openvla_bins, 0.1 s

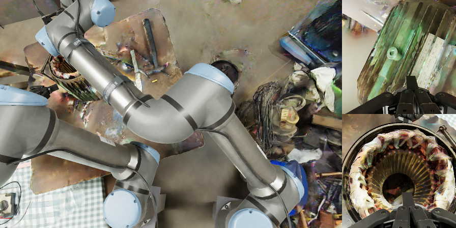R -360 -226 913, -28 56 78, -71 -67 23, 0. L -460 -105 954, 79 -46 41, -60 -47 65, 0. Camera 975, -8 -31 -95

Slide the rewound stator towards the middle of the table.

129 127 128 128 128 128 0 130 128 128 128 128 128 0
